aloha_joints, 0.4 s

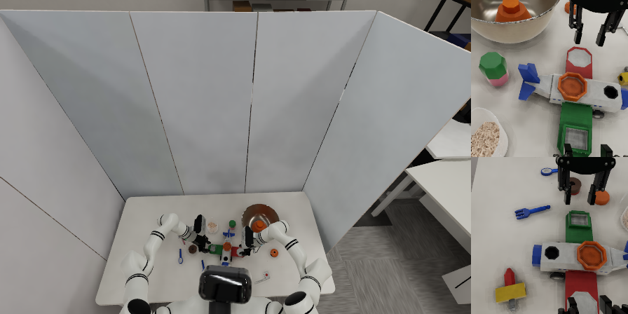R joints 33 100 -106 -76 -113 -76 117, 342 -102 83, 5 47 -88, 100 -3 4, 33. L joints -49 -104 102 47 107 77 -104, 367 79 74, -6 -49 -87, -100 2 6, 39. Camera -84 -34 1295, 66 -4 -75, -4 -100 1
[-0.852, -1.818, 1.778, 0.812, 1.874, 1.347, -1.807, 0.65, 0.576, 1.742, -1.853, -1.318, -1.972, -1.324, 2.039, 0.56]

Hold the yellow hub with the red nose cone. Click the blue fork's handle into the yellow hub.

[-0.647, -1.823, 1.855, 1.277, 2.093, 1.354, -2.483, 0.62, 0.634, 1.745, -1.938, -1.356, -1.972, -1.333, 1.793, 0.54]
